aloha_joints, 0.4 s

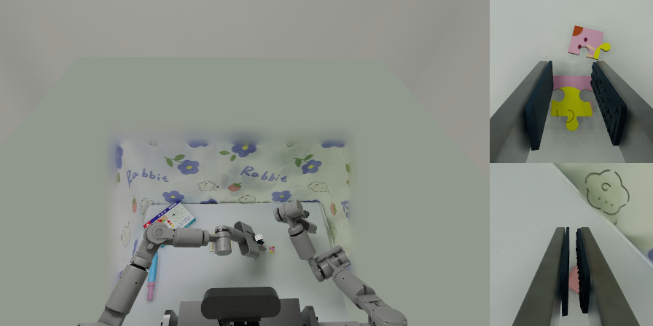R joints -46 96 65 -83 -33 120 46, 521 -353 110, 27 -60 -75, -71 -65 26, 4. L joints -12 110 -154 69 72 30 -9, 451 -123 35, 14 -59 -79, -97 -24 1, 27. Camera -101 11 1239, 68 -4 -74, -3 -100 2
[-0.204, 1.918, -2.685, 1.197, 1.262, 0.518, -0.162, 0.28, -0.802, 1.679, 1.136, -1.447, -0.578, 2.096, 0.809, 0.05]

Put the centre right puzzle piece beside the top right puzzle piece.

[-0.144, 1.910, -2.697, 1.135, 1.198, 0.484, 0.040, 0.21, -0.802, 1.679, 1.136, -1.447, -0.578, 2.096, 0.809, 0.04]
